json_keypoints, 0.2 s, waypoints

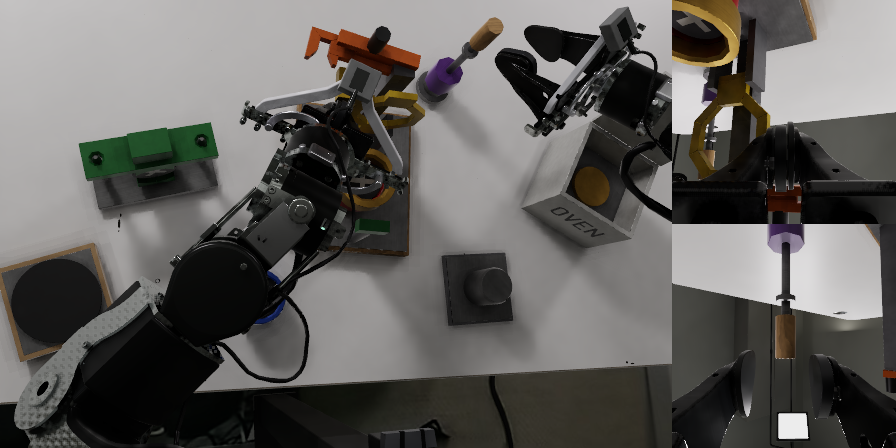R 440 -146 180, 67 59 -44, -66 75 0, 45. L 366 50 143, 71 -31 -63, 40 92 0, 0. Camera 145 200 707, 17 -25 -95, -2 -97 25
{"right": {"points": [359.2, -216.9, 233.3, 461.4, -170.0, 180.3, 418.5, -121.4, 180.2]}, "left": {"points": [281.3, 87.7, 219.1, 370.3, 59.1, 143.1, 362.2, 40.8, 143.2]}}

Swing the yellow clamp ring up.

{"right": {"points": [359.2, -216.8, 233.3, 461.7, -170.3, 180.3, 418.1, -121.0, 180.1]}, "left": {"points": [293.5, 85.1, 225.3, 381.8, 56.4, 148.6, 373.8, 38.1, 148.8]}}
